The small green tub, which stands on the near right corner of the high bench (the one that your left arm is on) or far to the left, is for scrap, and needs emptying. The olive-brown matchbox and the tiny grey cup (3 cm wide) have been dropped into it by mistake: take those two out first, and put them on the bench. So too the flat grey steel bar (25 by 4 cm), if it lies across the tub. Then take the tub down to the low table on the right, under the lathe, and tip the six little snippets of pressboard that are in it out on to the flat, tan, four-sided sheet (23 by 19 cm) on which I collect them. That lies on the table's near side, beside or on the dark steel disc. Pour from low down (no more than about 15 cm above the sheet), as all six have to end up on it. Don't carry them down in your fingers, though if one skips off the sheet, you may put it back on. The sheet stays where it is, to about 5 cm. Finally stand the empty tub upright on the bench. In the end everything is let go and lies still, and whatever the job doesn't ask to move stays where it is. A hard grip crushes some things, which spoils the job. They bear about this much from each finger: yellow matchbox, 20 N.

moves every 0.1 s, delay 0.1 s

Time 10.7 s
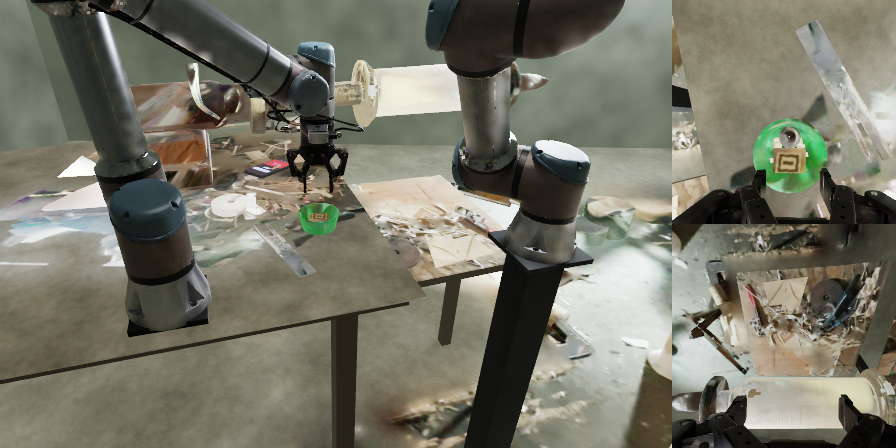C530 R608536562489586549403501476088 L493619493499600500400499494056

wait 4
L499504499
L499508498
L500518496
L499529494
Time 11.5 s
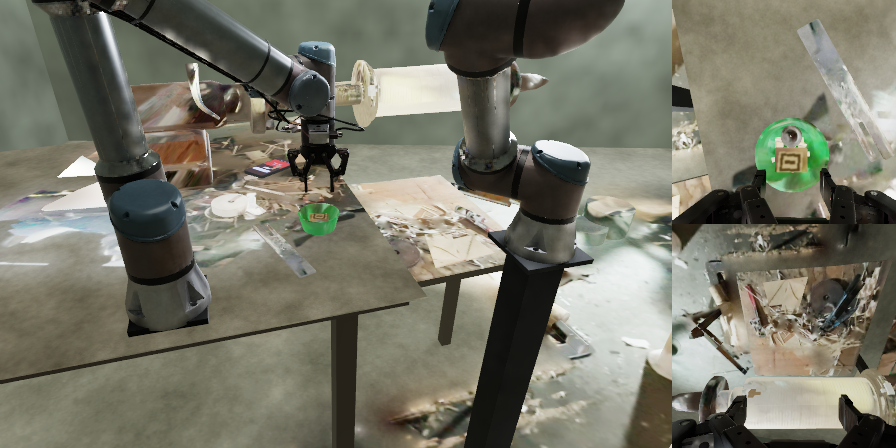C530 R608536562489586549403501476088 L493619493500600500400500494056

L500537493
L500542493
L499541494
L499538495
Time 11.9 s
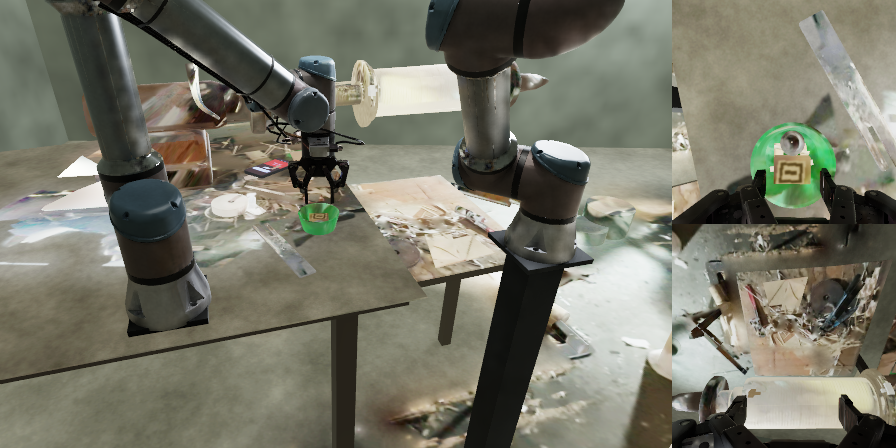C530 R608536562489586549403501476088 L493627492500600500400500494056

L499534497
L499530498
L499524498
L499519499
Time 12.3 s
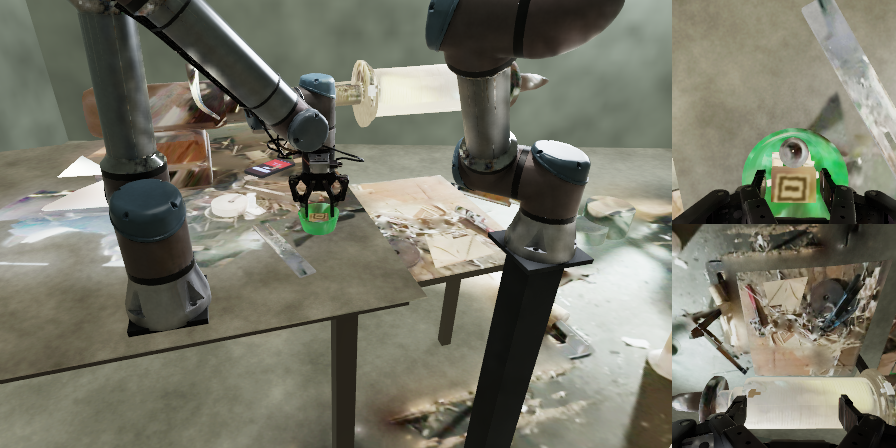C530 R608536562489586549403501476088 L493636491500600500400500494056

L499513499
L499508499
L499505499500500500492
L499503499500500500492
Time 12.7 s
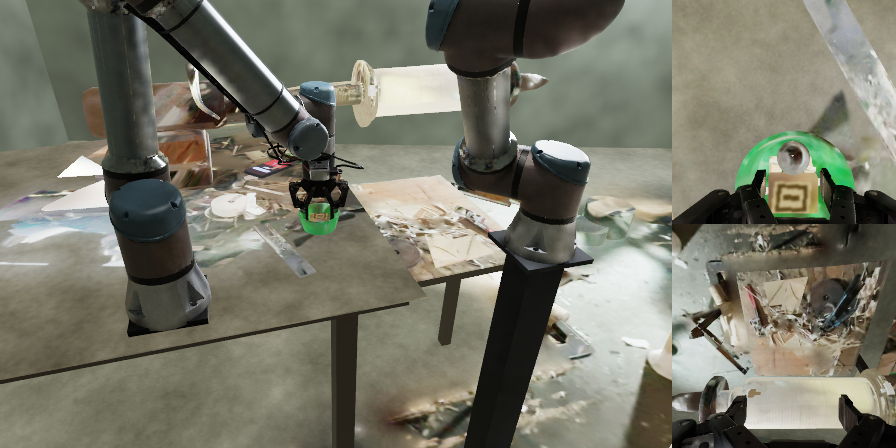C530 R608536562489586549403501476088 L493639491500600500400500494055

L499502499500500500492
L499502499
L500498499
L500494499
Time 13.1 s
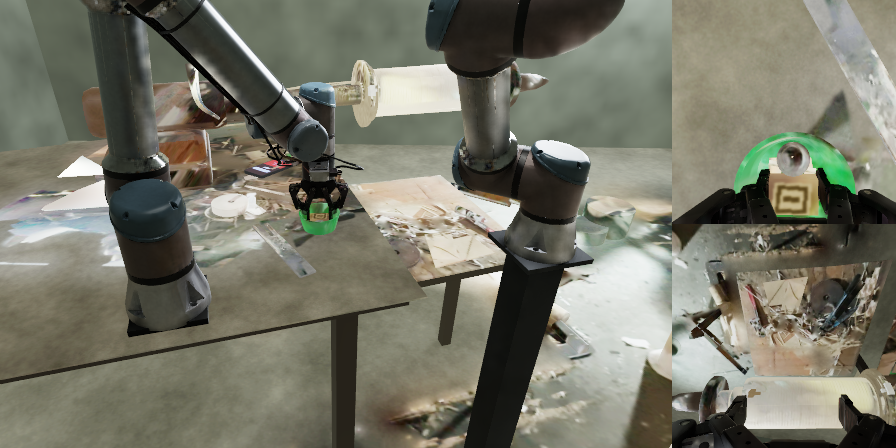C530 R608536562489586549403501476088 L493640491500600500400500494048

L500483499
L500500500
L500500500
L500504500
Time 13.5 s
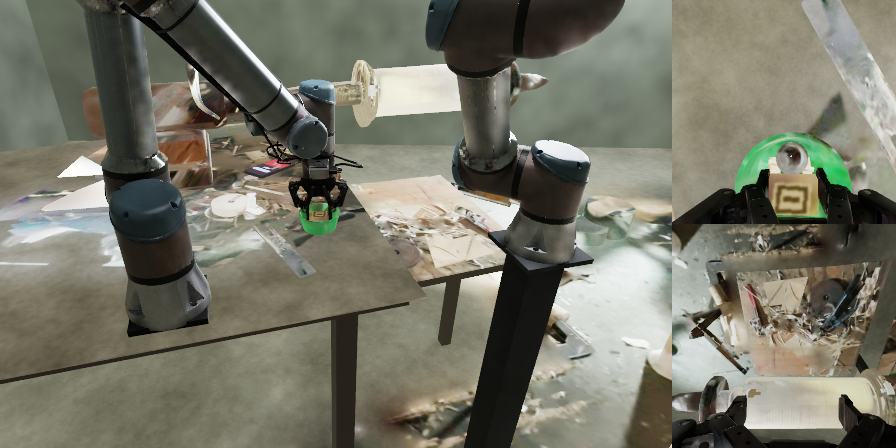C530 R608536562489586549403501476088 L493638491500600500400500494048

L499504500
L499502500
hold
hold
